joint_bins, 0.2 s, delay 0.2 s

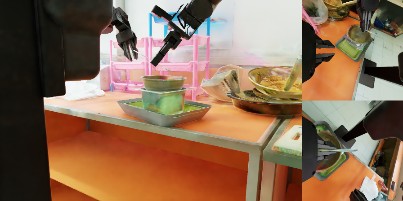R joints 59 -125 -42 -123 -45 -2 55, 281 -109 214, -39 48 -79, 77 63 0, 8. L joints -56 50 -57 -114 -1 -13 -83, 372 83 229, -9 -44 -89, -38 84 -37, 18. Camera -483 -652 240, 79 58 -19, 59 -81 0

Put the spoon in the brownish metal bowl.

140 124 129 136 134 122 123 0 128 128 128 128 128 128 128 44
